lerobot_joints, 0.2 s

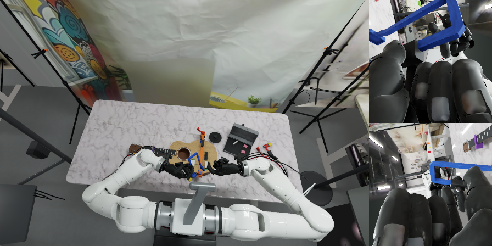R joints -93 -1 71 -123 -99 8 -63, 295 -115 352, 36 63 -69, 38 -77 -50, 28, tips 17 -136 208, 30 -158 195, 12 -122 113, 25 -126 115, 25 -115 98. L joints 70 -34 -46 -117 131 5 68, 275 1 304, 47 -75 -47, -65 -65 39, 16, tips -9 154 187, 1 167 191, -9 130 109, -4 126 98, 9 126 85. Camera -80 13 1416, 50 3 -87, 7 -100 0
{"right_j1.pos": -92.7, "right_j2.pos": -1.0, "right_j3.pos": 70.5, "right_j4.pos": -123.0, "right_j5.pos": -99.0, "right_j6.pos": 8.0, "right_j7.pos": -63.4, "right_grip.pos": 31, "right_thumb_x.pos": 17.2, "right_thumb_y.pos": -135.6, "right_thumb_z.pos": 207.9, "right_index_x.pos": 29.6, "right_index_y.pos": -157.9, "right_index_z.pos": 194.6, "right_middle_x.pos": 12.3, "right_middle_y.pos": -121.8, "right_middle_z.pos": 112.7, "right_ring_x.pos": 25.3, "right_ring_y.pos": -125.8, "right_ring_z.pos": 114.8, "right_little_x.pos": 25.1, "right_little_y.pos": -115.0, "right_little_z.pos": 98.0, "left_j1.pos": 69.6, "left_j2.pos": -33.9, "left_j3.pos": -46.2, "left_j4.pos": -116.6, "left_j5.pos": 131.0, "left_j6.pos": 5.1, "left_j7.pos": 68.2, "left_grip.pos": 17, "left_thumb_x.pos": -9.4, "left_thumb_y.pos": 154.4, "left_thumb_z.pos": 186.8, "left_index_x.pos": 0.7, "left_index_y.pos": 166.5, "left_index_z.pos": 190.6, "left_middle_x.pos": -8.6, "left_middle_y.pos": 130.1, "left_middle_z.pos": 108.9, "left_ring_x.pos": -4.0, "left_ring_y.pos": 126.4, "left_ring_z.pos": 97.5, "left_little_x.pos": 8.6, "left_little_y.pos": 125.7, "left_little_z.pos": 85.1}

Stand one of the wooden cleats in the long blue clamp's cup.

{"right_j1.pos": -98.3, "right_j2.pos": 1.5, "right_j3.pos": 74.1, "right_j4.pos": -121.0, "right_j5.pos": -90.3, "right_j6.pos": 7.4, "right_j7.pos": -62.7, "right_grip.pos": 36, "right_thumb_x.pos": 17.4, "right_thumb_y.pos": -135.7, "right_thumb_z.pos": 207.8, "right_index_x.pos": 29.7, "right_index_y.pos": -157.6, "right_index_z.pos": 194.5, "right_middle_x.pos": 12.3, "right_middle_y.pos": -121.8, "right_middle_z.pos": 112.7, "right_ring_x.pos": 25.3, "right_ring_y.pos": -125.8, "right_ring_z.pos": 114.8, "right_little_x.pos": 25.1, "right_little_y.pos": -115.0, "right_little_z.pos": 98.0, "left_j1.pos": 69.6, "left_j2.pos": -33.9, "left_j3.pos": -46.2, "left_j4.pos": -116.6, "left_j5.pos": 131.0, "left_j6.pos": 5.1, "left_j7.pos": 68.2, "left_grip.pos": 0, "left_thumb_x.pos": -9.7, "left_thumb_y.pos": 154.5, "left_thumb_z.pos": 186.8, "left_index_x.pos": 0.6, "left_index_y.pos": 166.7, "left_index_z.pos": 190.7, "left_middle_x.pos": -8.6, "left_middle_y.pos": 130.1, "left_middle_z.pos": 108.9, "left_ring_x.pos": -3.9, "left_ring_y.pos": 126.4, "left_ring_z.pos": 97.6, "left_little_x.pos": 8.6, "left_little_y.pos": 125.7, "left_little_z.pos": 85.1}
